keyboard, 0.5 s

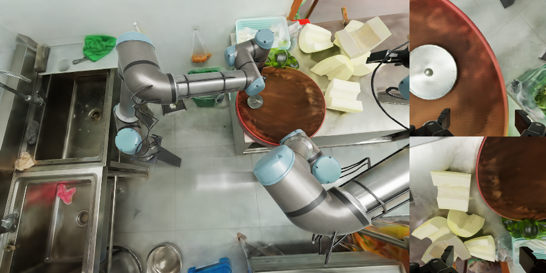R 585 550 406, 9 87 49, -99 1 15, 87. L 196 858 533, 0 100 0, -77 0 64, 87. Camera 980, -7 96 25, 100 7 0

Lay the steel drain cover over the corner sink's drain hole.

L> d15 s21 e2
